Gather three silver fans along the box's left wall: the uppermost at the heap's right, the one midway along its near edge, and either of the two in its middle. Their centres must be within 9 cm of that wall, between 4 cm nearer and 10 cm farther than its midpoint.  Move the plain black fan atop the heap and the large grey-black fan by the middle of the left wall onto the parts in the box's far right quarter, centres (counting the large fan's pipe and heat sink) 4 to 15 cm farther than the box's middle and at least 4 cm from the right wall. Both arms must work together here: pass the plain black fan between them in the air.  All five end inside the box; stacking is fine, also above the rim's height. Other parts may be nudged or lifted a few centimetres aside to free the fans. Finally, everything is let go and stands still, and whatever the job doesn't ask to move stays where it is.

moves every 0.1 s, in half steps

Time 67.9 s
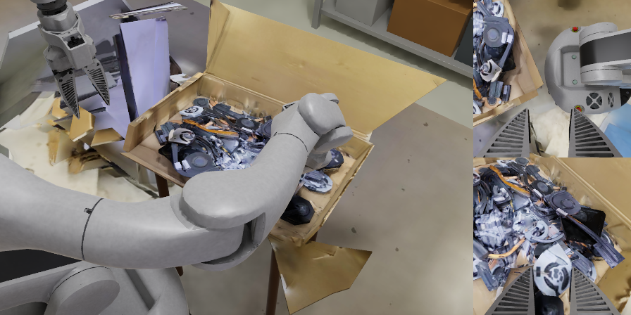C553 R530756434493593536594494534058e491658336 L418734463512598483417500444064e334630503

R455494542500490500490
R433492561500486500490
R415488580499482502490
R408488587499480502490
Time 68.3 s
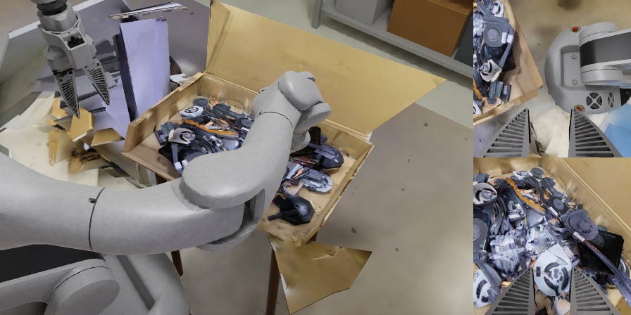C553 R517755446489593534590495543058e491658343 L418734463512598483417500444064e334630503

R403488591499480502490e492516569
R402492588499480502490e487520573
R396508579498480503490
R399510579498478503490
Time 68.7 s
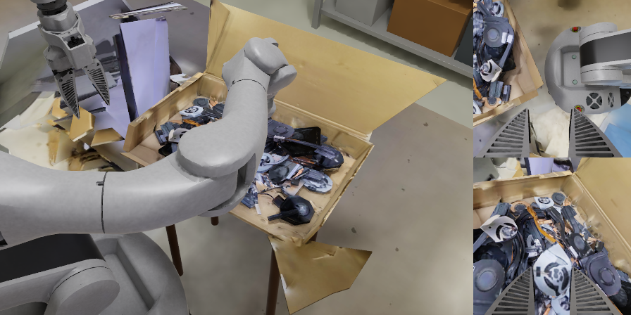C553 R500753461484593532584496554058e489660356 L418734463512598483417500444064e334630503

R399512582499478502490
R397516582499478502490
R394524578499478502490
R397530578497478501490e441534588
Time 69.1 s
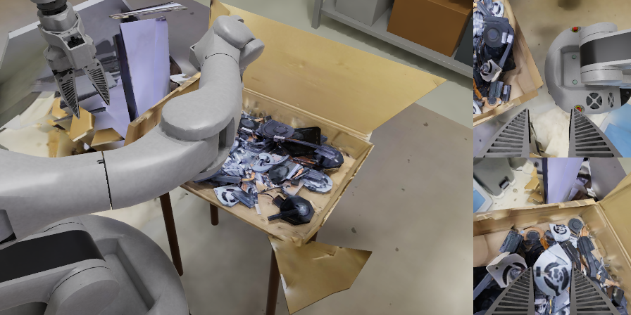C553 R480757479479594528575497567058e481663374 L418734463512598483417500444064e334630503

R410538562497482501490e440538575
R420544550498486503490
R456550526499492502490
R479554510
